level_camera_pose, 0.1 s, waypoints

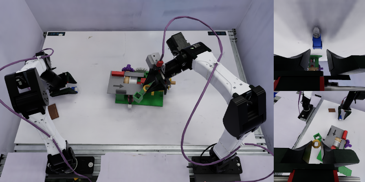R 23 711 410, -88 36 -31, -34 -1 94, 30. L -344 925 532, 25 97 6, -17 -2 98, 56. Camera 955, -2 88 48, 100 2 0
R506678352412536469466499594030 L414731383525597506483498598056

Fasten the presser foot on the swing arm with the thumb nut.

R506678352412536468466499594000 L415734383526596503483502599057
